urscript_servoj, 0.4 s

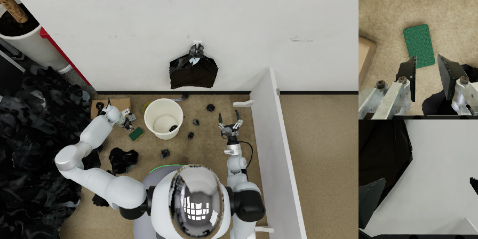R joints -90 83 37 112 -30 23 3, 464 -232 468, 97 14 20, -1 -79 61, 100. L joints 10 -30 49 -75 -25 32 48, 447 373 184, 4 -18 -98, -87 -49 5, 29. Camera 36 40 1557, 33 0 -95, 1 -100 0
servoj([-1.5717, 1.4506, 0.6487, 1.9594, -0.5255, 0.4012, 0.0531]) # right
rq_move(0) # right
servoj([0.1713, -0.5290, 0.8572, -1.3080, -0.4335, 0.5666, 0.8372]) # left
rq_move(180) # left

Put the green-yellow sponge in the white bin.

servoj([0.2569, -0.6155, 0.8502, -1.1973, -0.4752, 0.5843, 0.7198]) # left
rq_move(30) # left
